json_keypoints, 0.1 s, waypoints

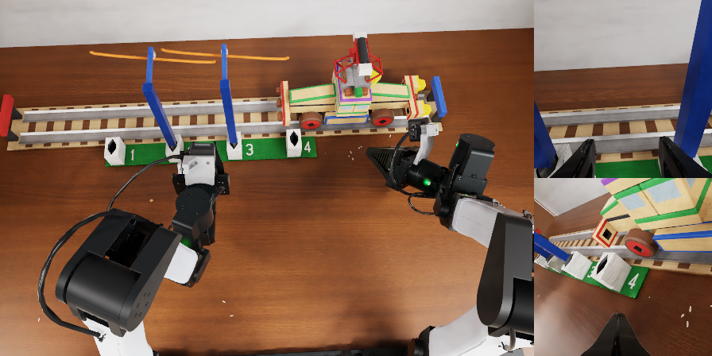R 393 -200 105, 60 73 -32, 45 -64 -62, 0. L 415 133 110, 99 -2 -13, -2 -100 -2, 40. Camera 29 22 899, 37 -1 -93, -4 -100 0
{"right": {"points": [320.6, -287.2, 143.1, 388.7, -193.1, 111.2, 397.6, -205.9, 98.7]}, "left": {"points": [296.3, 135.2, 126.0, 414.4, 102.6, 109.5, 415.9, 162.4, 110.5]}}

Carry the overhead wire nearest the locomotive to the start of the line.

{"right": {"points": [320.8, -286.9, 143.3, 388.8, -192.9, 111.0, 397.7, -205.8, 98.5]}, "left": {"points": [304.4, 77.2, 111.5, 421.1, 47.4, 83.0, 421.5, 108.0, 85.7]}}
